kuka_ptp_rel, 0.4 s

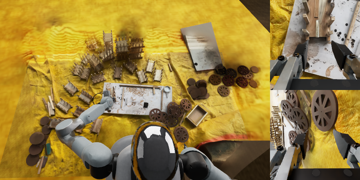R joints -106 37 -9 77 140 17 -51, 88 -390 396, 81 9 -58, -56 -18 -81, 45. L joints 19 -41 46 -84 -105 18 -45, 514 299 445, 41 8 -91, 19 -98 0, 41. Camera 52 57 1806, 38 0 -93, 1 -100 0

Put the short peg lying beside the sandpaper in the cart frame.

R: PTP_REL {A1 0.07, A2 0.41, A3 0.11, A4 -0.37, A5 -0.28, A6 0.21, A7 -0.15}
R: GRIP(45.3)
L: PTP_REL {A1 0.01, A2 -0.17, A3 -0.03, A4 0.23, A5 0.18, A6 0.04, A7 0.11}
L: GRIP(41.9)
